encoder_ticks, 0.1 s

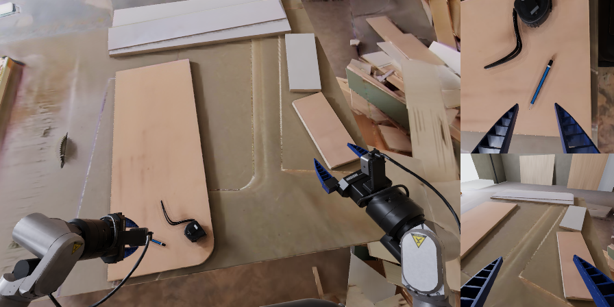R joints 11 -17 -24 -121 113 -47 48, 436 -312 222, 92 27 -29, 28 -96 -1, 102. L joints -16 64 -17 -114 -114 -77 -27, 340 275 101, 16 -22 -96, -98 7 -17, 52. Camera 150 -27 882, 46 -2 -89, -15 -99 -6
2172,1851,1775,671,3336,1515,2597,102,1866,2777,1850,755,752,1168,1739,52

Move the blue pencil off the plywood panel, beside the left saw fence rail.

2172,1851,1775,671,3336,1515,2597,102,1774,2743,1761,799,716,1111,1802,43
